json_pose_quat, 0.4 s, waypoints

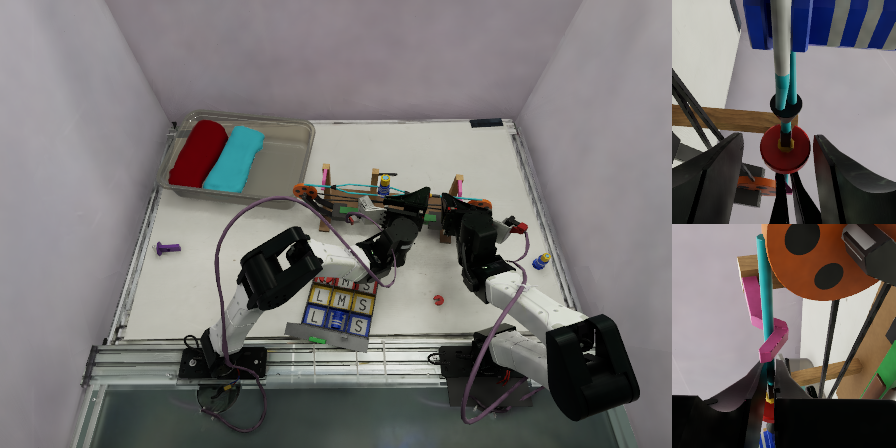R 350 -238 168, 96 -13 -27, -26 3 -96, 5. L 358 -174 160, 96 -27 -9, 9 0 100, 48. Camera -172 23 944, 51 2 -86, 0 -100 -2
{"right": {"position": [0.350, -0.238, 0.168], "rotation": [0.397, -0.524, 0.599, -0.458], "gripper": 0.005}, "left": {"position": [0.358, -0.174, 0.160], "rotation": [0.543, 0.584, 0.451, 0.401], "gripper": 0.048}}

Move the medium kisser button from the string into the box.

{"right": {"position": [0.347, -0.234, 0.162], "rotation": [0.400, -0.530, 0.595, -0.453], "gripper": 0.000}, "left": {"position": [0.358, -0.174, 0.165], "rotation": [0.550, 0.577, 0.452, 0.400], "gripper": 0.047}}
